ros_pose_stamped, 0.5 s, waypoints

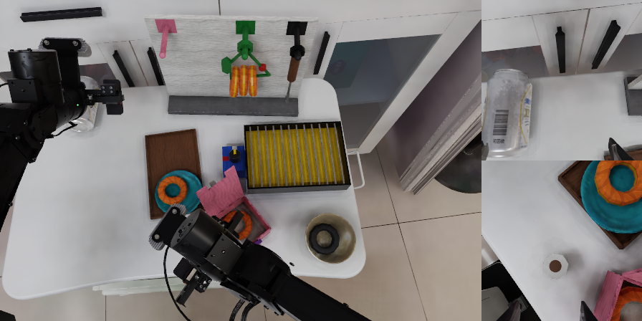R 260 89 86, 26 39 -88, 83 -55 0, 41. L 543 301 156, 69 0 -73, 0 -100 0, 86. Camera 158 12 761, 38 0 -93, 1 -100 0
right_pose: {position: {x: 0.2604, y: 0.0886, z: 0.0861}, orientation: {x: -0.855, y: -0.458, z: -0.212, w: 0.116}}
right_gripper: {position: 0.0415}
left_pose: {position: {x: 0.5433, y: 0.3008, z: 0.1557}, orientation: {x: -0.929, y: -0.002, z: -0.369, w: 0.000}}
left_gripper: {position: 0.0862}

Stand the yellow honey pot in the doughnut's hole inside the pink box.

right_pose: {position: {x: 0.2610, y: 0.0888, z: 0.0862}, orientation: {x: -0.855, y: -0.458, z: -0.213, w: 0.116}}
right_gripper: {position: 0.0416}
left_pose: {position: {x: 0.5543, y: 0.3722, z: 0.0893}, orientation: {x: -0.976, y: 0.005, z: -0.217, w: -0.001}}
left_gripper: {position: 0.0871}
